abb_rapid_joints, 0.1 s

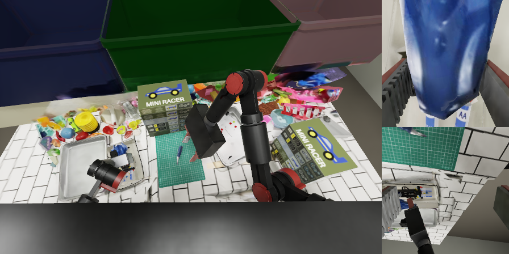R joints 135 -118 -97 -78 11 126 102, 350 0 262, -13 36 -92, -94 -33 0, 69. L joints -69 -98 121 -114 35 81 -46, 387 326 42, 40 15 -90, 35 -94 0, 43. Torso joints 650. Base. Head 0 58. Camera 109 -1 792, 53 -1 -85, -1 -100 0
T_ROB_R: MoveAbsJ [135.4,-117.7,-96.8,-78.1,10.5,125.5,101.8], vmax, fine, tool0;
T_ROB_R: g_MoveTo 69.0;
T_ROB_L: MoveAbsJ [-69.4,-97.8,121.4,-113.6,35.1,81.3,-45.7], vmax, fine, tool0;
T_ROB_L: g_MoveTo 43.3;
Set_torso [650.0];
Set_base [0.0,0.0,0.0];
Set_head [0.0,58.0];

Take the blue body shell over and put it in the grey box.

T_ROB_R: g_MoveTo 69.7;
T_ROB_L: MoveAbsJ [-69.3,-97.6,121.1,-112.3,35.0,79.9,-46.3], vmax, fine, tool0;
T_ROB_L: g_MoveTo 38.0;
Set_head [0.0,57.8];
